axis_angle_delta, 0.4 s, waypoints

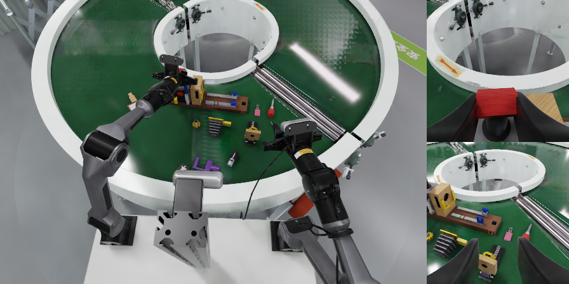R 254 -226 290, 90 22 -36, 25 -97 2, 36. L 548 110 183, 87 -13 -47, -16 -99 -2, 32. Camera -145 -39 921, 47 1 -88, 4 -100 1

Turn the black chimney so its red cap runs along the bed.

right position: 0.0 0.0 0.0; rotation: 0.62 0.16 0.77 0.2; gripper: 3.7
left position: 0.2 -0.6 -0.5; rotation: -0.48 0.17 -0.86 4.5; gripper: 0.0
